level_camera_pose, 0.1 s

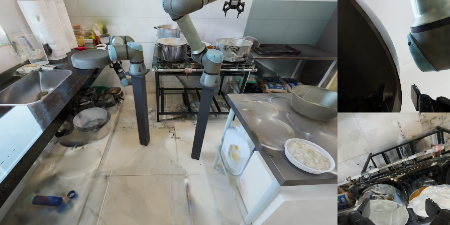R 493 152 1456, 13 89 45, -95 -1 31, 87. L -576 560 1668, -39 -90 20, 80 -22 56, 45. Camera 1421, 1 60 80, 100 -2 0
R623538614513589545405499531087 L356640667461410520580478556045

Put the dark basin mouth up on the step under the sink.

L355636668461410520580478556045
